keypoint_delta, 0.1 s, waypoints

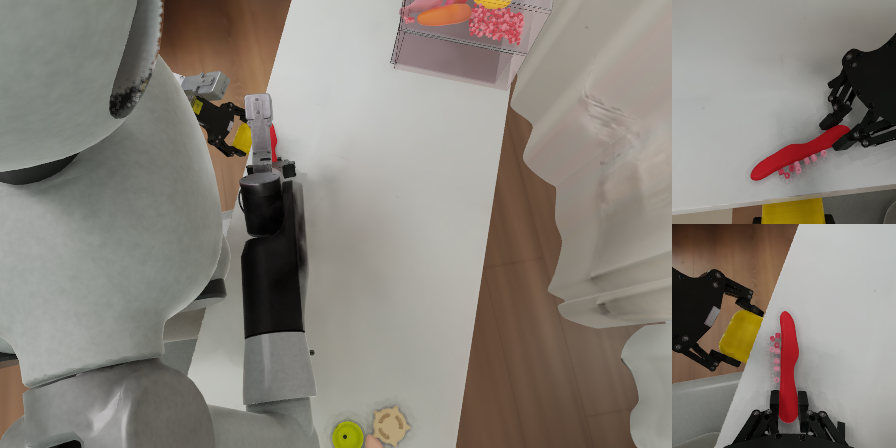R -120 946 359, -5 82 57, 100 0 9, 18. L -187 986 432, 68 71 -20, -29 0 -96, 59. Camera 960, 0 97 25, 100 0 0

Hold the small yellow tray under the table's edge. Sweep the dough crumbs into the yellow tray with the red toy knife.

R495499501502500499487500500 L502500497502500508498500494
